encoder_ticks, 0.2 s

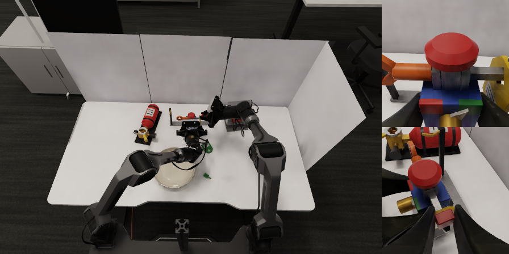R joints 9 123 -97 63 54 -96, 488 -74 169, 27 77 -58, 95 -33 0, 17. L joints -55 132 -91 -86 -52 58, 471 -19 116, 92 7 -39, 7 -100 0, 48. Camera -153 -35 1028, 55 2 -83, 5 -100 1
2156,3452,944,2761,2667,951,17,1420,3554,1015,1066,1461,2710,48

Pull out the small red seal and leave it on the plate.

2171,3442,920,2690,2661,1013,12,1420,3554,1015,1066,1461,2710,37
